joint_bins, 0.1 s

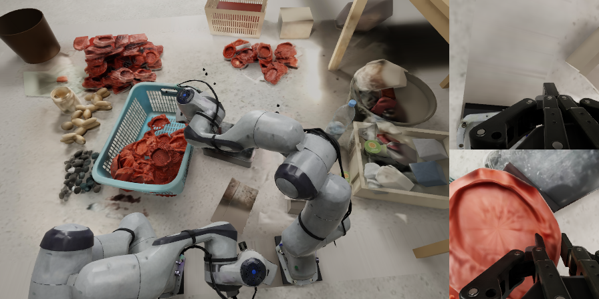R joints 20 11 23 -106 -23 119 -74, 514 64 302, 26 -14 -96, -80 -59 -13, 22. L joints -62 -32 -45 -157 -11 131 -20, -45 -59 204, 23 -3 -97, 94 25 22, 0. Camera -189 11 1248, 53 -2 -85, -8 -100 -3

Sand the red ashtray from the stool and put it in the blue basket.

131 137 131 138 122 134 107 1 128 128 128 128 128 128 128 0
